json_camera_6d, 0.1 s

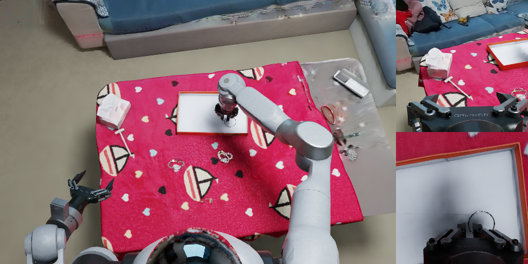R 115 -53 1376, 2 34 94, 98 18 -8, 12. L -333 144 1095, 22 -53 82, 97 23 -11, 102. Camera 1292, -2 -34 -94
{"right": {"position": [0.115, -0.053, 1.376], "rotation": [0.194, -0.924, 0.331, 0.981, 0.177, -0.081], "gripper": 0.012}, "left": {"position": [-0.333, 0.144, 1.095], "rotation": [0.133, -0.817, -0.562, 0.966, 0.234, -0.113], "gripper": 0.102}}

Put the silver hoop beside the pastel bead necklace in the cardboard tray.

{"right": {"position": [0.114, -0.055, 1.363], "rotation": [0.192, -0.923, 0.334, 0.981, 0.175, -0.081], "gripper": 0.013}, "left": {"position": [-0.325, 0.143, 1.102], "rotation": [0.131, -0.841, -0.524, 0.968, 0.222, -0.115], "gripper": 0.087}}
